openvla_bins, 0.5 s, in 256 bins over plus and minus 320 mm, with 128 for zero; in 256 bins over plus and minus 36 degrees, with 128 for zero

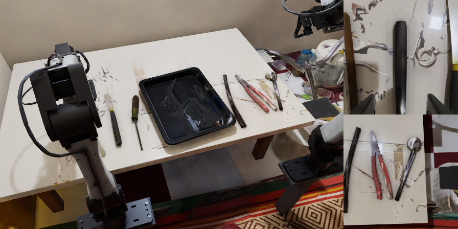R 426 -252 786, -12 21 97, 97 -19 16, 98. L -304 -42 896, -12 35 93, 94 -26 22, 42. Camera 743, -1 -67 -75

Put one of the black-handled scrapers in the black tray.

128 128 128 128 128 128 255 130 149 146 120 130 127 108
